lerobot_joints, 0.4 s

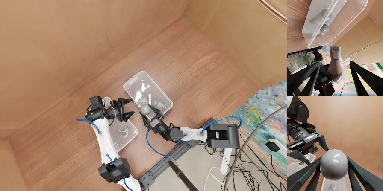R joints 52 89 23 82 45 -30, 316 -49 261, 98 8 20, 1 -95 30, 58. L joints -13 128 116 -79 65 -49, 381 -3 220, -22 -88 -42, 68 -45 58, 72. Camera 228 24 1026, 20 -14 -97, -61 -79 -1
{"right_j1.pos": 52.1, "right_j2.pos": 89.2, "right_j3.pos": 22.9, "right_j4.pos": 82.4, "right_j5.pos": 45.3, "right_j6.pos": -29.6, "right_grip.pos": 61, "left_j1.pos": -13.4, "left_j2.pos": 127.8, "left_j3.pos": 116.2, "left_j4.pos": -79.4, "left_j5.pos": 65.3, "left_j6.pos": -49.5, "left_grip.pos": 76}

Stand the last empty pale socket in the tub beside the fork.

{"right_j1.pos": 52.1, "right_j2.pos": 89.2, "right_j3.pos": 22.9, "right_j4.pos": 82.4, "right_j5.pos": 45.3, "right_j6.pos": -29.6, "right_grip.pos": 19, "left_j1.pos": -16.8, "left_j2.pos": 125.7, "left_j3.pos": 110.9, "left_j4.pos": -70.4, "left_j5.pos": 65.2, "left_j6.pos": -55.2, "left_grip.pos": 78}
